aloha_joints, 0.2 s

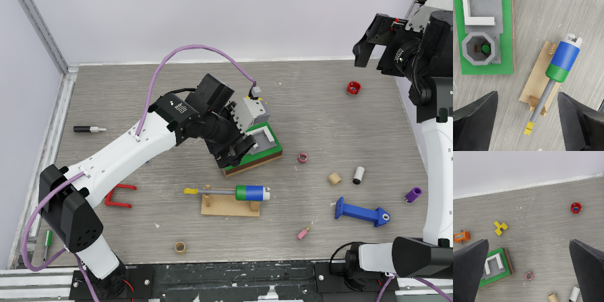R joints -4 76 101 -45 -6 10, 367 -307 421, 94 4 -34, -3 -98 -21, 88. L joints -45 95 91 -50 15 21, 265 -5 210, 21 -59 -78, -94 -33 0, 65. Camera -182 16 959, 51 -1 -86, -3 -100 -1
[-0.791, 1.662, 1.595, -0.881, 0.266, 0.367, 0.74, -0.070, 1.321, 1.770, -0.792, -0.105, 0.180, 1.00]

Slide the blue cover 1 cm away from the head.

[-0.849, 1.718, 1.602, -0.911, 0.316, 0.478, 0.73, -0.070, 1.321, 1.770, -0.792, -0.105, 0.180, 1.00]
